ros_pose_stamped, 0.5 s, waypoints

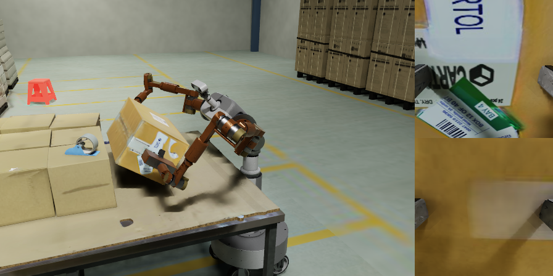R 696 -205 210, 8 100 -1, 82 -6 57, 84. L 724 293 207, -6 -100 -1, -82 5 -57, 84. Base. Camera 1117 1928 901, -36 -87 -34, -92 38 0
right_pose: {position: {x: 0.6962, y: -0.2045, z: 0.2095}, orientation: {x: -0.354, y: -0.617, z: -0.636, w: 0.299}}
right_gripper: {position: 0.0837}
left_pose: {position: {x: 0.7243, y: 0.2930, z: 0.2074}, orientation: {x: 0.313, y: -0.639, z: 0.613, w: 0.343}}
left_gripper: {position: 0.0839}
base: {forward: 0.0000, left: 0.0000, turn_left: 0.000}

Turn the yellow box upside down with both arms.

right_pose: {position: {x: 0.6957, y: -0.2036, z: 0.2129}, orientation: {x: -0.462, y: -0.535, z: -0.570, w: 0.420}}
left_pose: {position: {x: 0.7229, y: 0.2915, z: 0.2115}, orientation: {x: 0.429, y: -0.568, z: 0.535, w: 0.455}}
left_gripper: {position: 0.0834}
